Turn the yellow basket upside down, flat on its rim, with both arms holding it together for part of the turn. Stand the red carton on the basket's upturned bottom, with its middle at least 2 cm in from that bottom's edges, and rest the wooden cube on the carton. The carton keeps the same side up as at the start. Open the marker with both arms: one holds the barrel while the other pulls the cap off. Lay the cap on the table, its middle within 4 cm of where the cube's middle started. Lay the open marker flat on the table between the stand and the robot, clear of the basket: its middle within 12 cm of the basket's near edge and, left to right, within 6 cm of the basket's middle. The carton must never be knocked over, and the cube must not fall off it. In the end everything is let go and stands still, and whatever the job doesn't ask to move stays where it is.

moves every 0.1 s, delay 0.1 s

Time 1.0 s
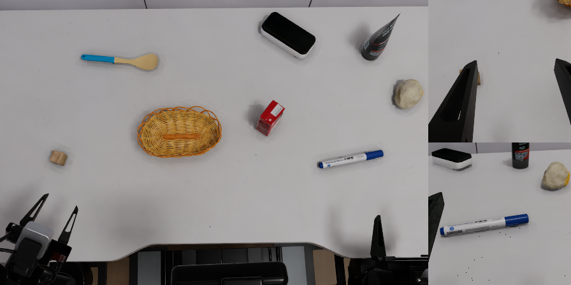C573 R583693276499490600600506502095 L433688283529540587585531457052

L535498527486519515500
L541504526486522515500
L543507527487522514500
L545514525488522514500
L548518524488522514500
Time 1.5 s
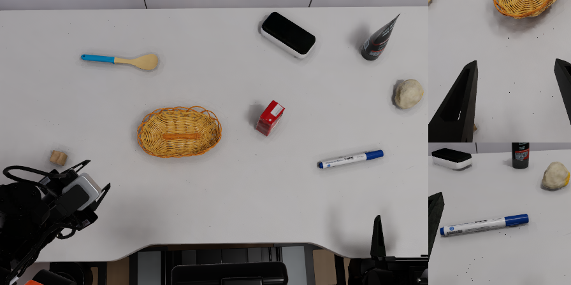C573 R583693276499490600600506502095 L448687294542561567559538429052

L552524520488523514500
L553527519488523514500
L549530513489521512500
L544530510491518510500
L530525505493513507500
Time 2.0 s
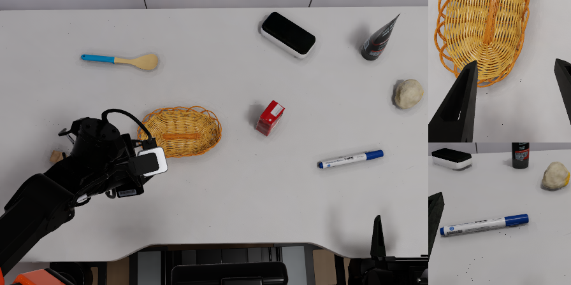C573 R583693276499490600600506502095 L472698303547580537518532407052

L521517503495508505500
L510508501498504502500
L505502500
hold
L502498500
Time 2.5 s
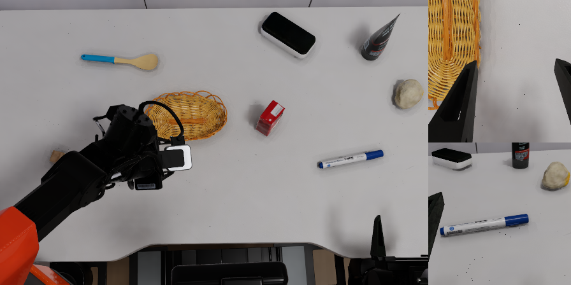C573 R583693276499490600600506502095 L477703304545584530510529405052

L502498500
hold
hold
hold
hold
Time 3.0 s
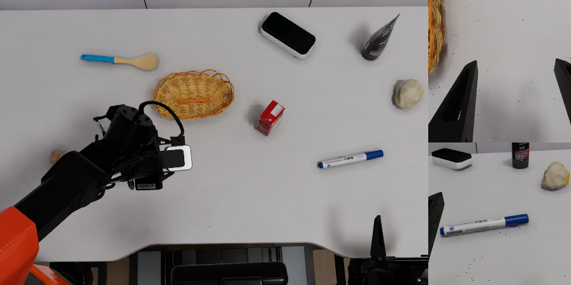C573 R583693276499490600600506502095 L477703304546584530510529405052

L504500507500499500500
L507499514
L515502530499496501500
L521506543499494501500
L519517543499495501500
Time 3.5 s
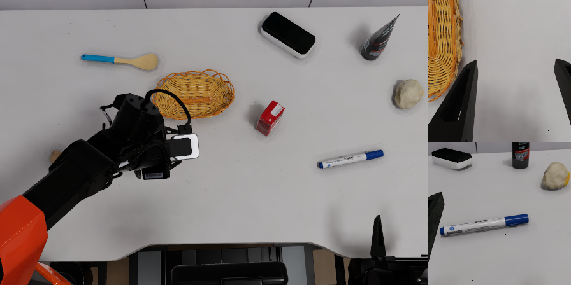C573 R583693276499490600600506502095 L483700314546582533513531406052

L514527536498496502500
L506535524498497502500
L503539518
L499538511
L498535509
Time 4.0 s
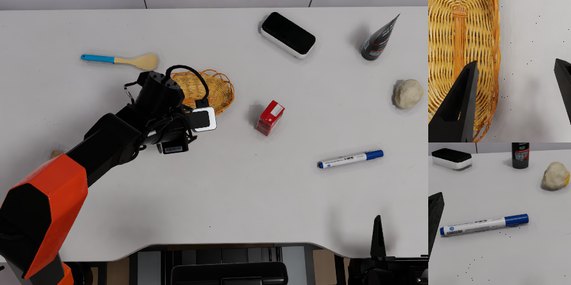C573 R583693276499490600600506502095 L487714325545583534516530406051

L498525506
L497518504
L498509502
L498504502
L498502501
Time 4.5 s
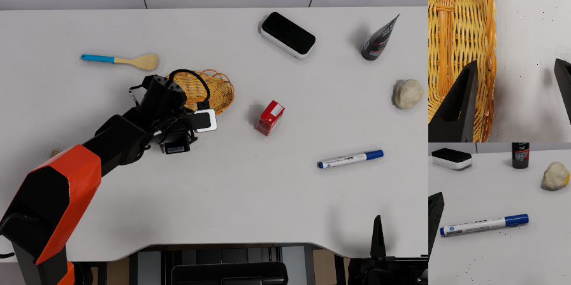C573 R583693276499490600600506502095 L487720327544583534516530406051

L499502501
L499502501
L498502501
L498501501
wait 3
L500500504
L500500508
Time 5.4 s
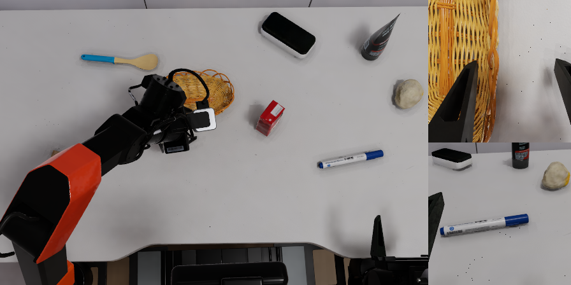C573 R583693276499490600600506502095 L486721327544583533516529406051

L501500512500499500500
L501500513
L500500508
L500500504
hold
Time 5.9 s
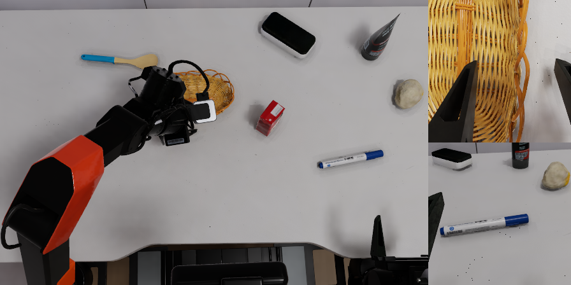C573 R583693276499490600600506502095 L486721331543584534517529406051

hold
hold
hold
L500499500500499500460
L500500500500499500460
L500500500500500500462
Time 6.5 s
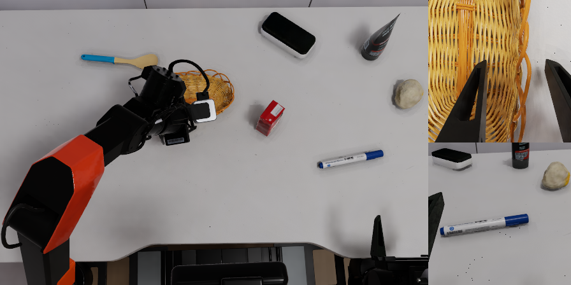C573 R583693276499490600600506502095 L486721332543583534517529406020

L500500500500500500481
L500500500500500500495
L500501499499500500495
L500500500500500500495
R499496501500499502500 L500495500
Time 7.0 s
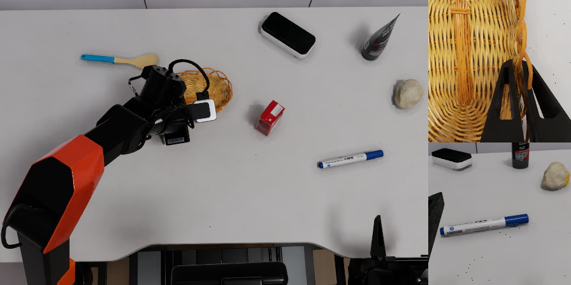C573 R583693276499490600600506502095 L486721332544583534517529406006

R497491502500498504500 L500490500
R494480505500494509500 L500473501499498498495
R491471508501492513500 L500457502498496496495
R486463514500489517500 L500446505496492492495
R485460519499488519500 L500444506494488489495
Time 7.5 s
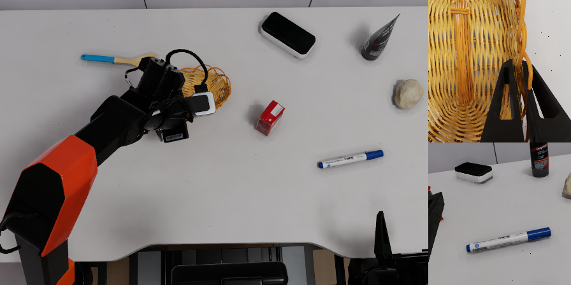C573 R580683279491489599596525512095 L486709331545584531524522405006

R482459524498487520500 L498453506491485487495
R477461526497485520500 L497461506489484485495
R477465530496487519500 L496469506488483485495
R475466532496487519500 L496472507488482486495
R471471535494486519500 L496473506488482486495
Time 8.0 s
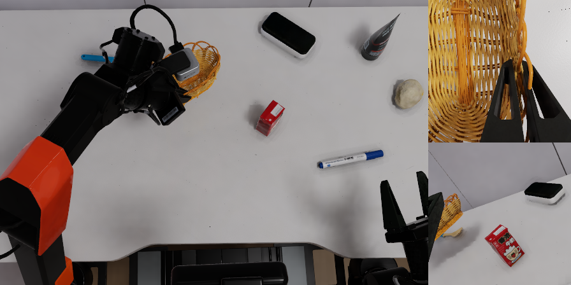C573 R570664291474487596576558529095 L485692333556578529553493416006

R469473537494486519500 L496472506488483485495
R466478539493486518500 L496472505488483485495
R463482540493486518500 L496471505488482485495
R460487540492486518500 L496471505489482485495
R457491540491486518500 L496471505489483486495
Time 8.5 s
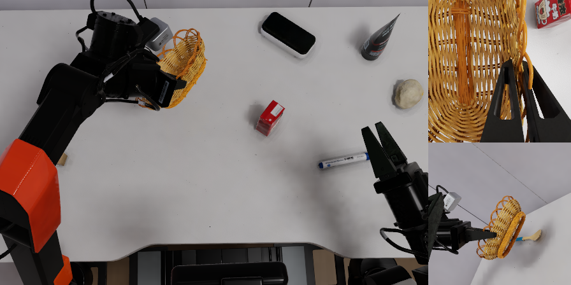C573 R553652308457486589544583535095 L484680335565569531571459443006

R454496539490486517500 L496471505489483486495
R451500538490486517500 L496470505489483485495
R448506537490486517500 L495471504489483485495
R446511535489485517500 L495470504489483485495
R444518532488485516500 L496469504489483485495
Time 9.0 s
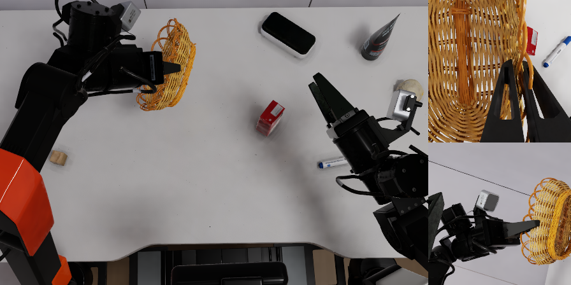C573 R530652325441485579507597524095 L482668337570560538570431480006

R443522529487486515500 L497469504490483485495
R441527525487486514500 L497473504492486488495
R441531522487485514500 L497477503494488490495
R446533516487487513500 L497484502496492493495
R453533512488489510500 L498491501498496496495
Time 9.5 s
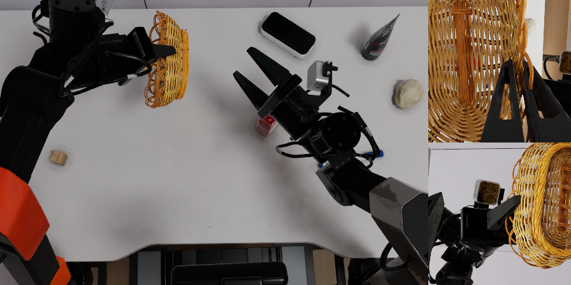C573 R506662335429484569480598502095 L481659338572553546557418506006

R466523506493492507500 L499494501
R478515503496495504500 L499496501
R489506501498497502500 L499496500
R495501499 L499496500
R498499499 L499497500
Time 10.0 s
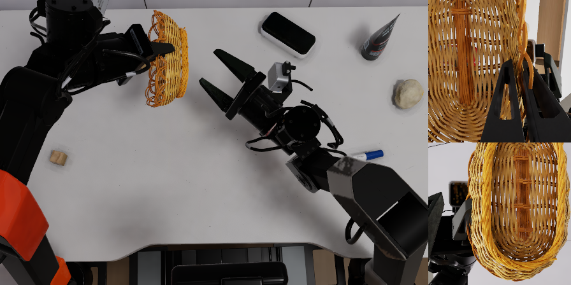C573 R494670338424485563472596490095 L481657338572552547555417508006

hold
hold
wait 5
R497500502
R494500504499499500500
R486500509498498500500
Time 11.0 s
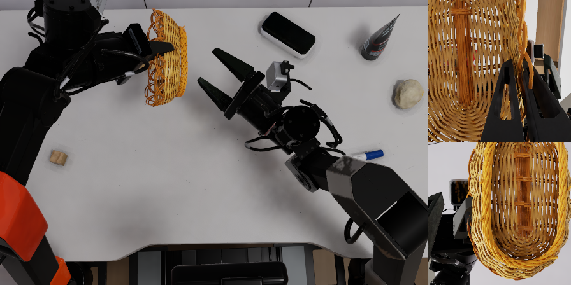C573 R493669338424484562472595489095 L481657338572551547554416508006

R480500514497497500500
R476500516497497501500
R477500516497497501500
R482500512
R488500508
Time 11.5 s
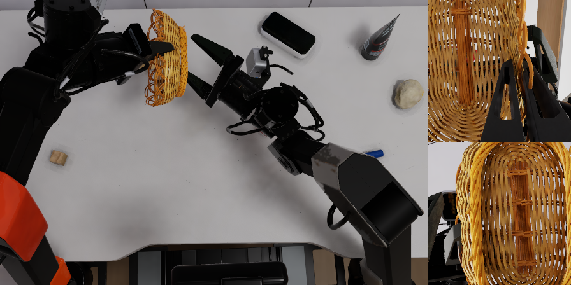C573 R483669344421486559471594484095 L481657338572551547554416508006

R495500504
R498501502
R500502501
R501502501
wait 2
R500501501499500499460
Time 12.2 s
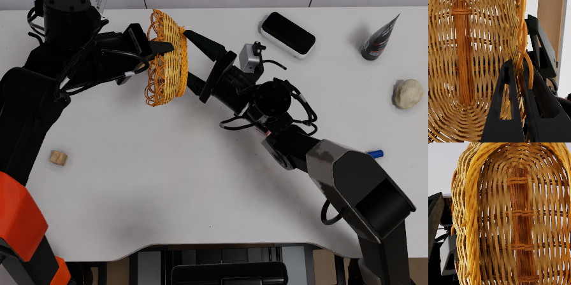C573 R481669345420486559471594484095 L481657338572551547554416508006

R500501501499500500460
R501499500500500500460
R501499500500500500460
R501499500500500500460
R500499500500500500460
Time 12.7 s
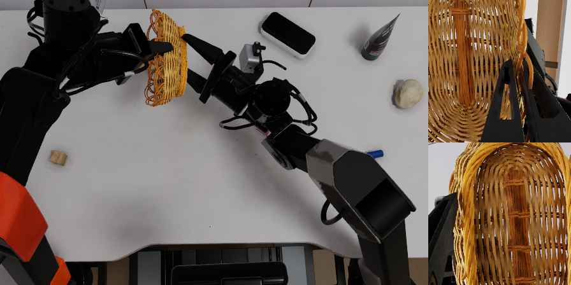C573 R481669345420487559472594483076 L480657338572551547554416508006

R502499500500499498490 L502500500500500498495
R505499500500499496490 L504499500501500496495
R511497499501499490490 L507496500501500491495
R516495499501498486490 L509495499501499486495
R521493498501498481490 L512494498501498482495
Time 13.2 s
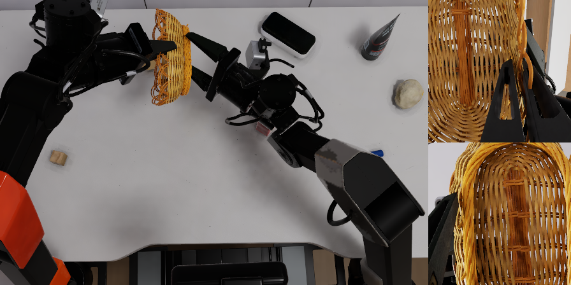C573 R485669346419496559483597484076 L483656339577542548544411508006

R523492497500497479490 L513494496502498480495
R525490497500497478490 L514495496502498479495
R524490497500497478490 L514496496502498478495
R524491497500497479490 L514498496502498479495
R524492498500497479490 L514499497502498479495
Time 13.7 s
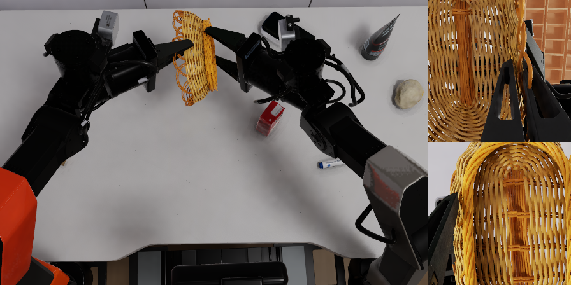C573 R496665346421522557517598486075 L490655339585514552512401508006

R524493498499498479490 L515501498501498479495
R524494498499498478490 L516502499501498479495
R521497500499498480490 L514505500501498481495
R518499500498499482490 L512506501500498484495
R512502501498500488490 L508507502500498489495
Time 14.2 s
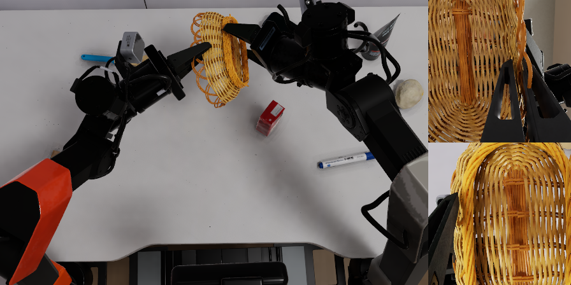C573 R507661345432549554552585489075 L498654337582480554473404505006

R508502500499499492490 L506506502500498493495
R504504500499500496490 L503505502499499497495
R502504500 L501503502
R501503500 L500502502
R501503500 L499502501
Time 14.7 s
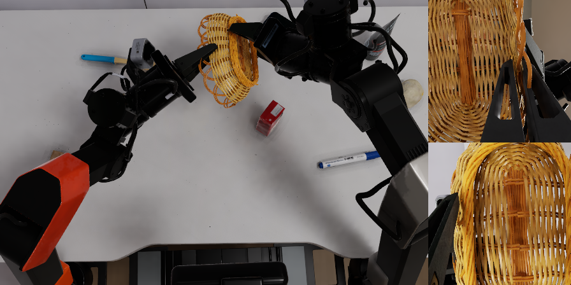C573 R509661345435554554558581489075 L499655338580475555467406505006

R501503500
R501503500 L499502501
R501502500
R501502500
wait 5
L500499501500500500540
L500499501500500500540
R499498501 L500500500500500500536
R499496501 L502500498500501500517
R499497501 L502500498500501500505
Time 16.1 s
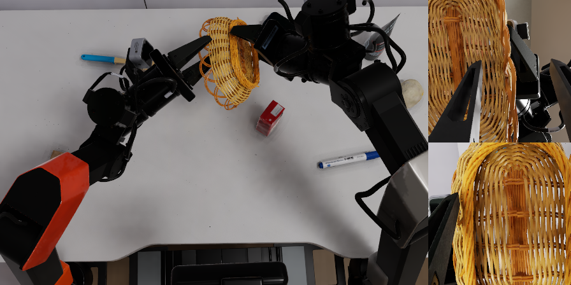C573 R510663345436556553559580487074 L498655338579475556467406504049

R499497500 L502500498
R499498500
hold
L493502499
L486505500
R498501499500499499490 L470512503501498502500
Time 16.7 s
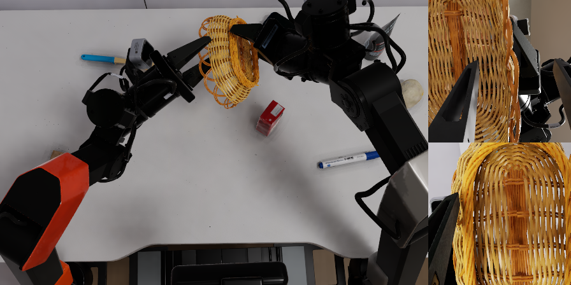C573 R509662345436555554559580488074 L497655337580474555467406504050

R496502498501498498490 L458517504501496504500
R490506494504494494490 L456520507503490510500
R482511490505491490490 L459519508506486515500
R475517486507487486490 L460520506506484521500
R471522484509484484490 L458523506506482525500
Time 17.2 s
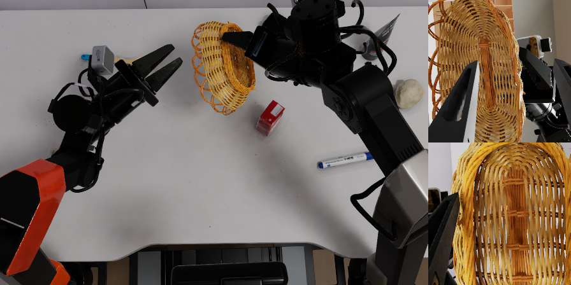C573 R504665342437558551569572503074 L479665340575487565489401493050

R470524483509483483490 L456522502506484527500
R471526483509483483490 L456522498505486528500
R473529484509482483490 L454523496503488529500
R475529483510482483490 L454524493502489529500
R478531484510482483490 L454524490501491529500
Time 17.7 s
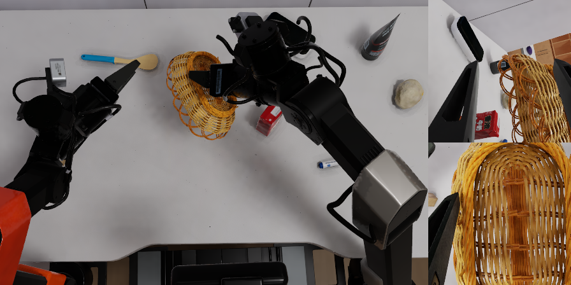C573 R492677335441566545580545539074 L458679339557517581543410489050

R478533484509481484490 L455525487500493529500
R481536486509481484490 L455525484498496529500
R483539487510480483490 L455526482497497529500
R486544488509481484490 L456525479495499528500
R487547489508483486490 L458525477494501527500
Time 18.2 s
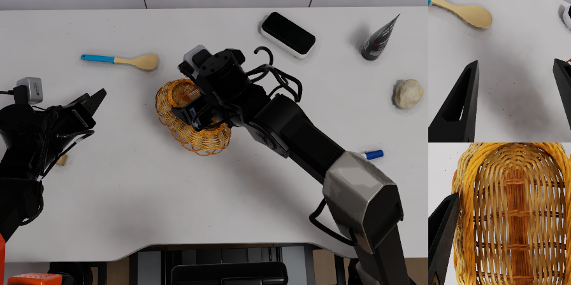C573 R483693329445574540569513571074 L437693330536546581583445494050

R491546492505487489490 L460525474492503526500
R494543494503491492490 L461523472491505525500
R497534498501496495490 L463522470490507524500
R498527498 L464522468489508523500
R498519499 L470519469489509519500
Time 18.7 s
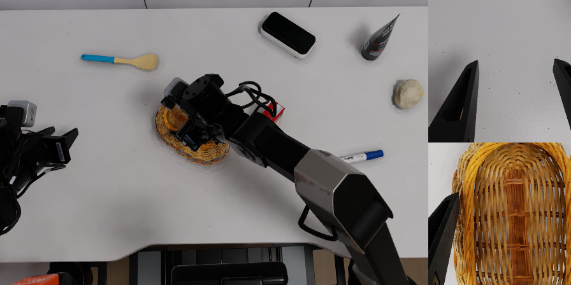C573 R481711327449577537560501580074 L420706315520572566598486486050

R499513499 L475517471490508515500
R499507499 L482511480493505510500
R499503499 L488507487495503506500
R499502499 L494503494498502503500
L497501498
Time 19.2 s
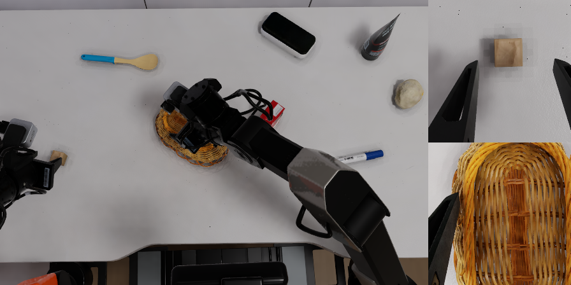C573 R480714327449577537560501580074 L413711306514582556597500477050

hold
hold
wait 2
R500500500500499500521
R500500500500499500521
R500500500500500500518
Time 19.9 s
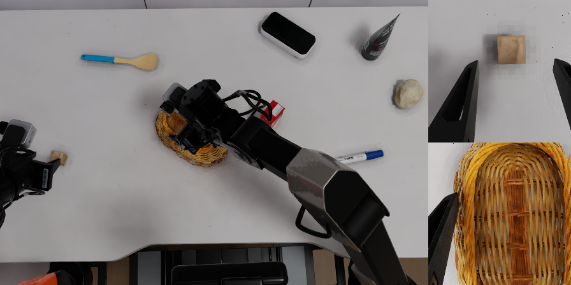C573 R480714327449578537559500581090 L413711306514582556597500477050

hold
hold
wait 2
R501491500
R503482500
R514466501501500502500
